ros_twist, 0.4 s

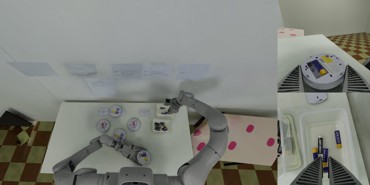R 540 -257 38, 3 17 -99, 98 -19 0, 14. L 166 -31 25, -32 -88 -35, -94 34 -1, 107. Camera 38 -21 1296, 48 3 -87, 3 -100 -1

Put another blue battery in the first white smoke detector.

right_twist: {linear: {x: -0.004, y: 0.000, z: -0.011}, angular: {x: 0.00, y: 0.00, z: 0.00}}
right_gripper: {position: 0.016}
left_twist: {linear: {x: 0.000, y: 0.000, z: 0.000}, angular: {x: 0.00, y: 0.00, z: 0.00}}
left_gripper: {position: 0.103}
